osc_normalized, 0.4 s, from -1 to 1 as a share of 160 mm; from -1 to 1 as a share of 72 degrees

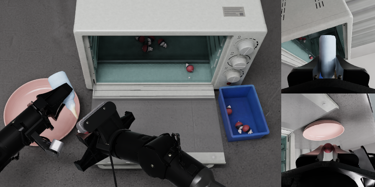R 312 99 141, 43 68 -59, -77 62 15, 19. L 388 143 194, 75 -67 0, -19 -22 96, 25. Camera -2 -10 894, 48 -1 -87, -1 -100 1

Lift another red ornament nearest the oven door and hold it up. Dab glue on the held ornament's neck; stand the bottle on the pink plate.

[-0.057, -0.109, 0.190, -0.042, -0.040, 0.128, 0.72, 0.069, 0.179, -0.149, -0.359, 0.385, 0.080, 0.55]
